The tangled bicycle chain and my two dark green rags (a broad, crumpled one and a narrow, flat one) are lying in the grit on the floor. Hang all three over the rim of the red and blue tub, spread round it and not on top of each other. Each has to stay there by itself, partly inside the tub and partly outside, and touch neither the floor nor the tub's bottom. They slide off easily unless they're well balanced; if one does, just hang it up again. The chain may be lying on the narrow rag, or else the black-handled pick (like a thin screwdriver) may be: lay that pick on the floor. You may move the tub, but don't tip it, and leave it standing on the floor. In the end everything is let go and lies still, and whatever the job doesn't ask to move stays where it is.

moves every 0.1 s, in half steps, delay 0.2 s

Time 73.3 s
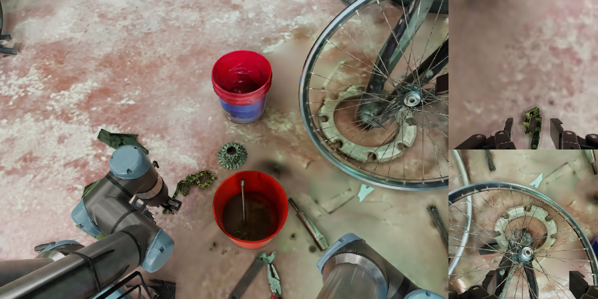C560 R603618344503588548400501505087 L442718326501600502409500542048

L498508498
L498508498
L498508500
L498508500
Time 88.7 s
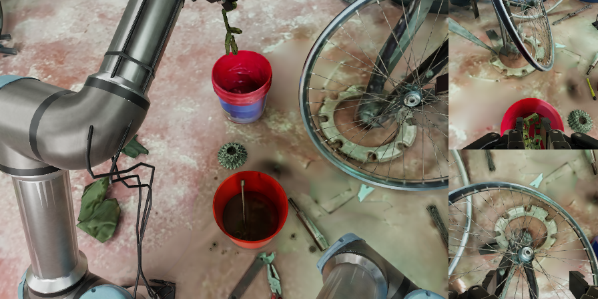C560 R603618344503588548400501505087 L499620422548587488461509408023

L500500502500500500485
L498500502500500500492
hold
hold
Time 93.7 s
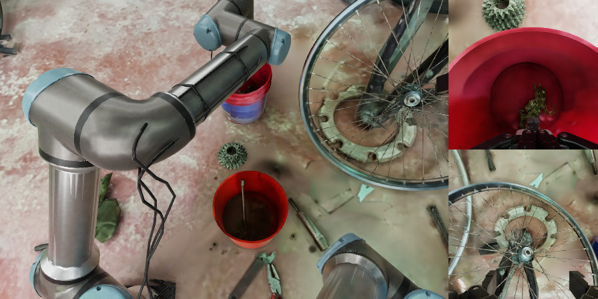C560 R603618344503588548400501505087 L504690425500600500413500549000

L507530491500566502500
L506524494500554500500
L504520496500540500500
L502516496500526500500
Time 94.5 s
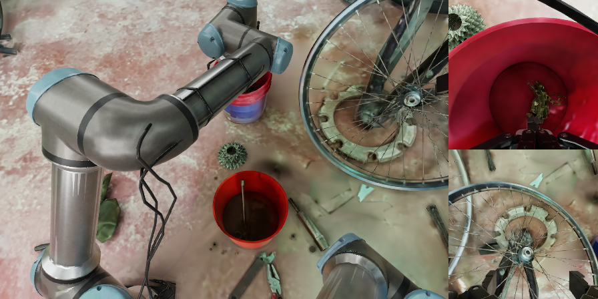C560 R603618344503588548400501505087 L505695424500600500443500582000

L500506498
L500504500
hold
hold
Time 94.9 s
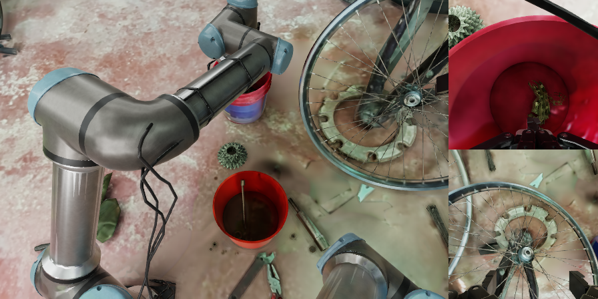C560 R603618344503588548400501505087 L505695424500600500445500583000

hold
hold
hold
L500498500502500500540
L500498500502500500540
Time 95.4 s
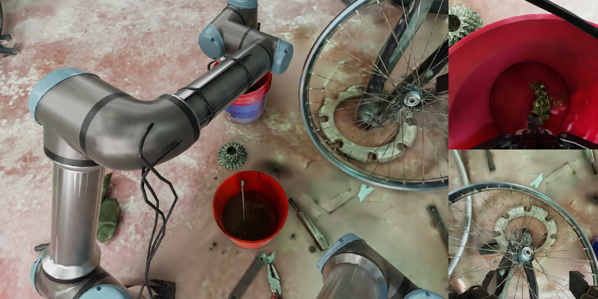C560 R603618344503588548400501505087 L505696424500600499444501583000

L500498500502500500540
L500498500500500500540
L500496500500500500536
L500498500500500500522
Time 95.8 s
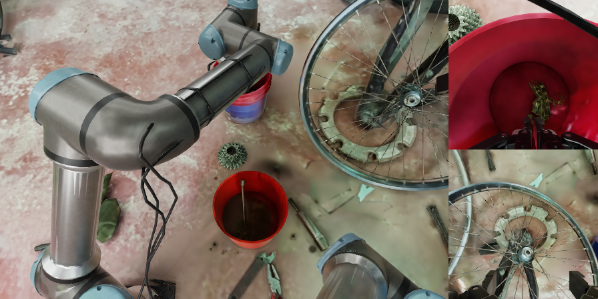C560 R603618344503588548400501505087 L505696424500600500444500583014

L500498500500500500508
hold
hold
hold
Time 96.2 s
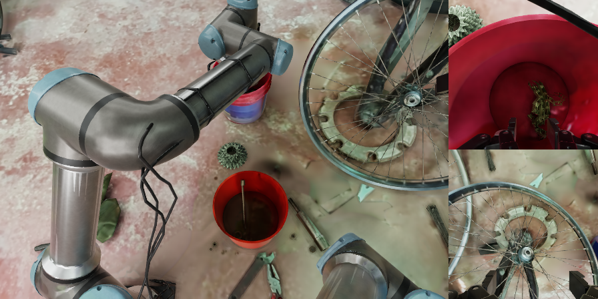C560 R603618344503588548400501505087 L505696424500600500444500583042

hold
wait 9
L503510508506486496486
L507516516511472489486
L507518516511472489486
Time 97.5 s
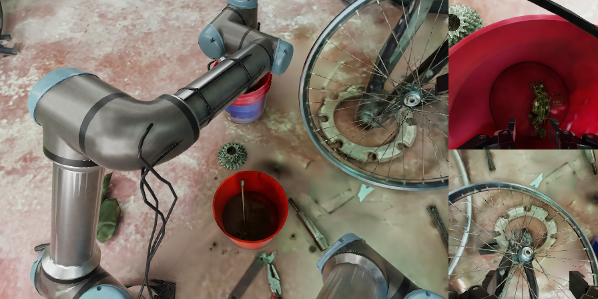C560 R603618344503588548400501505087 L505695424500600500444500583043

L507518522513466487490
L508518524513464485492
L508516524513464485500
L508516524513464485500
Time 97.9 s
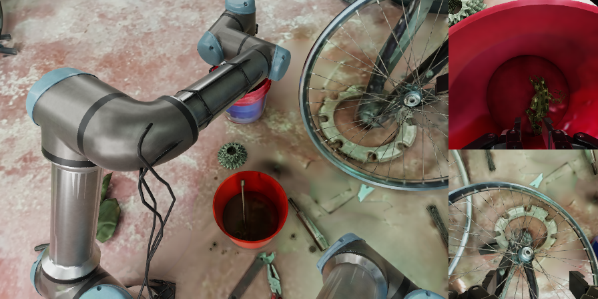C560 R603618344503588548400501505087 L506698426504600505435499576029

L507516522513466485500
L507516520513468487500
L505514518511470487500
L505512518511472489500
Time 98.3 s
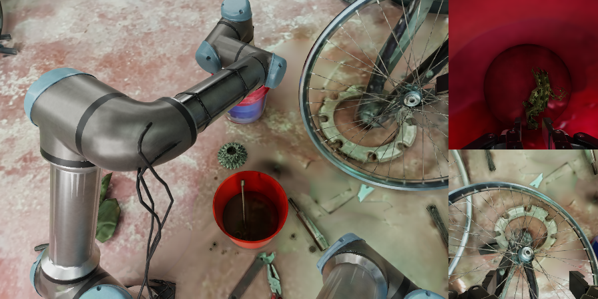C560 R603618344503588548400501505087 L508700428509599511425499566029

L503512516511474489500
L503510516509478491500
L503510514509480491500
L503508512507482491500
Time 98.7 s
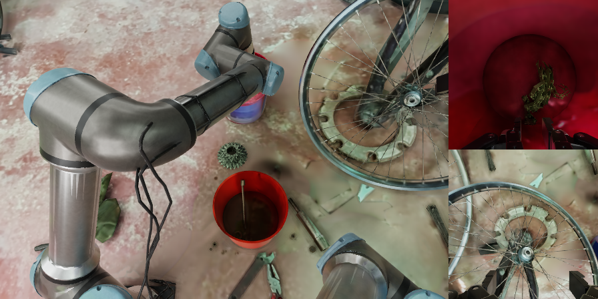C560 R603618344503588548400501505087 L508702431512598517417500556029

L505508510508482493500
L503508508506486494500
L503508508506486496500
L503508508504488496500
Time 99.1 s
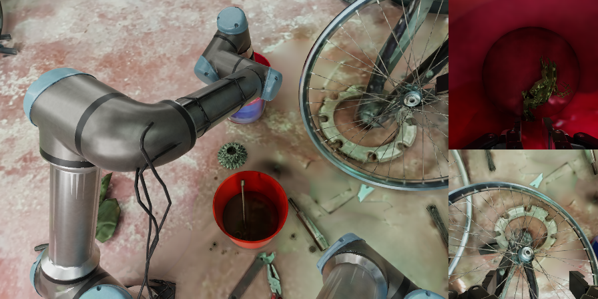C560 R603618344503588548400501505087 L509703432514597522413501549029

L502508506504490496500
L502508506504490496500
L502510506504490496500
L502508506504490496500
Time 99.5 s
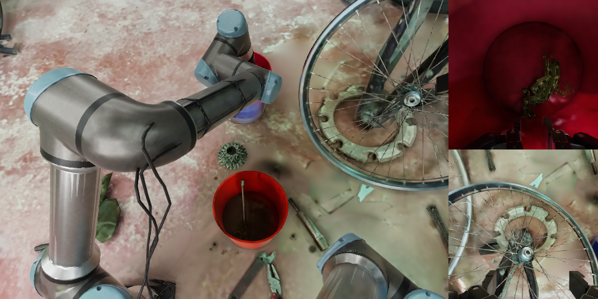C560 R603618344503588548400501505087 L509703433514596525411502545029

L502510506504490496500
L502510506504490496500
L502510506504490496500
L502510504504490496500
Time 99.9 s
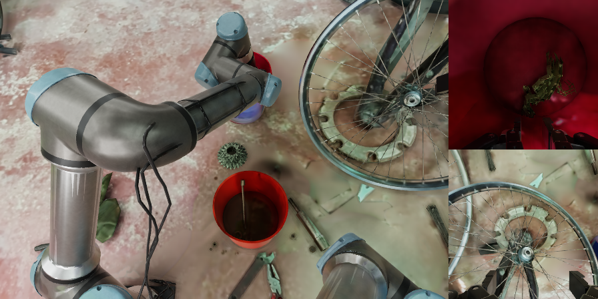C560 R603618344503588548400501505087 L510704434515595527409503541029

L500510504502490496500
L500508504502490498500
L500508504502494498500
L500506502
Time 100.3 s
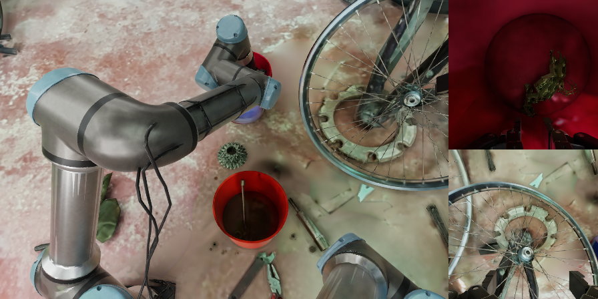C560 R603618344503588548400501505087 L510704435516594529407504537029

L500506500
L500504500
L500504500
hold
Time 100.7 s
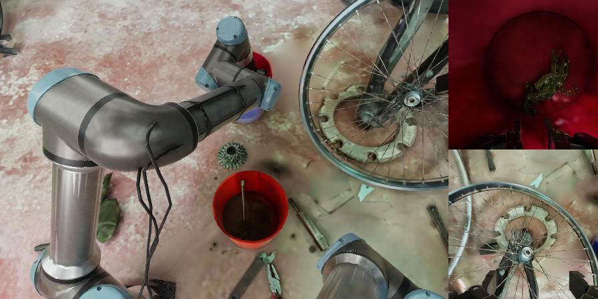C560 R603618344503588548400501505087 L510705435516594530407504536029

hold
hold
hold
hold
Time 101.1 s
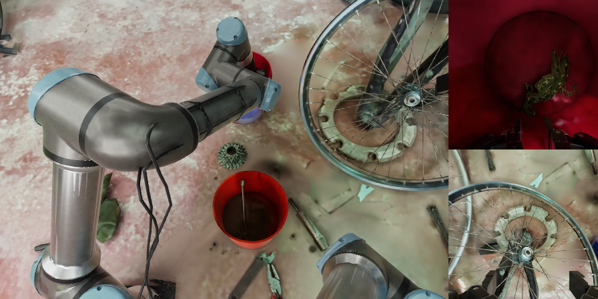C560 R603618344503588548400501505087 L510705435516594530407504535029

hold
L500502500
L500504500
L500506500
L500506500
L500508500
L500508500
L500508500
L500508500
L500508500
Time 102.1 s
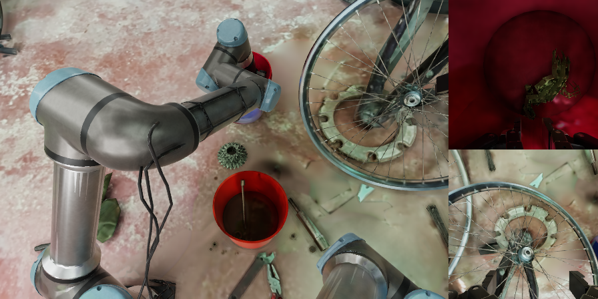C560 R603618344503588548400501505087 L510706435516594530407504535029

L500508500
L500508500
L500508500
L500508500
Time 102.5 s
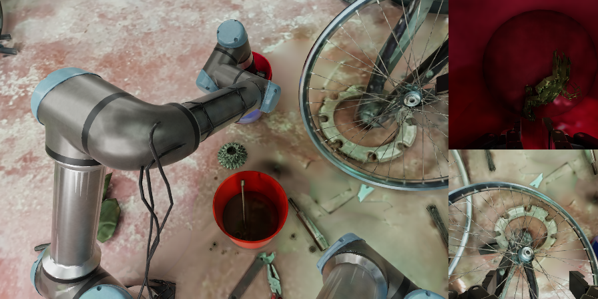C560 R603618344503588548400501505087 L510707435516594530407504535029

L500508500
L500508500
L500508500
L500508500
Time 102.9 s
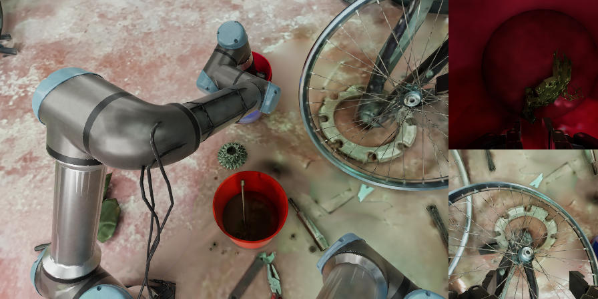C560 R603618344503588548400501505087 L510708435516594530407504535029

L500508500
L500508500
L500508500
L500508500
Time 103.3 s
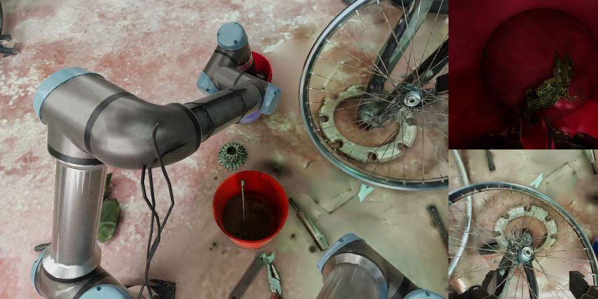C560 R603618344503588548400501505087 L510709435516594530407504535029

L502510500
L502510500
L502510500
L500508500
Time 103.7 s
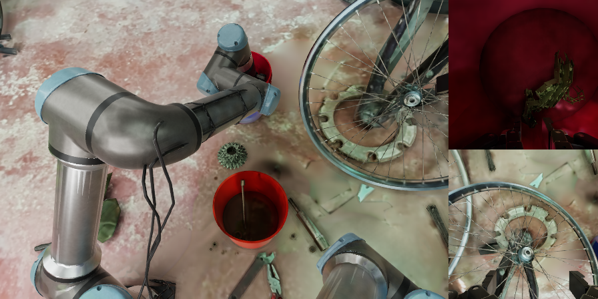C560 R603618344503588548400501505087 L510710435516594530407504535029

L500508500
L500508500
L500508500
L500508500
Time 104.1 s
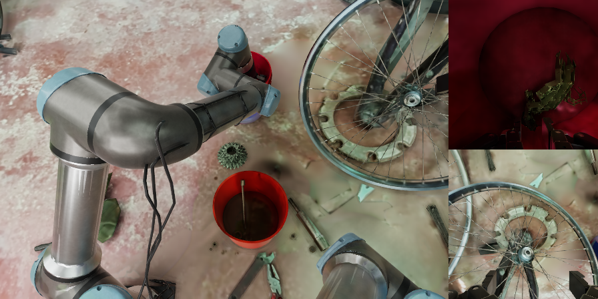C560 R603618344503588548400501505087 L510711435516594530407504536029

L500508502
L500508502
L500508500500498500500
L500508500
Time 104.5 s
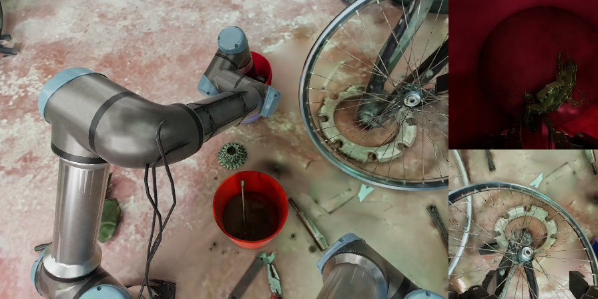C560 R603618344503588548400501505087 L510712435516594530407504536029

L500508500
L500508500
L500508500
L500506500
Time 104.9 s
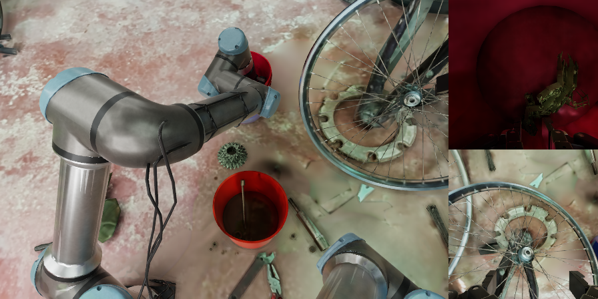C560 R603618344503588548400501505087 L510713435516594530406504535029

L500504500
hold
hold
hold
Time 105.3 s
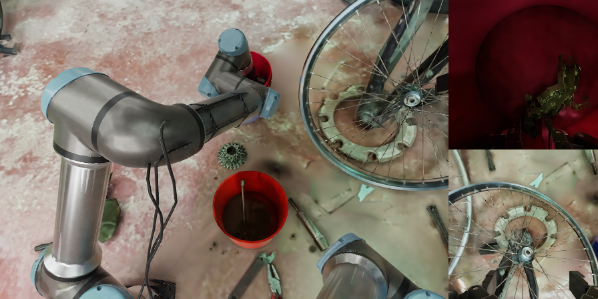C560 R603618344503588548400501505087 L510714435516594530406504535029

L500500500500500500470
L500500500500500500470
L500500500500500500470
hold
L500500500500500500478
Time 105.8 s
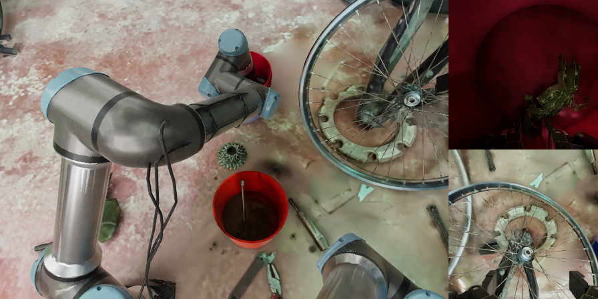C560 R603618344503588548400501505087 L510714435516594530406504535025

L500500500498500500482
L500500500498500500483
L500500500498500500483
hold
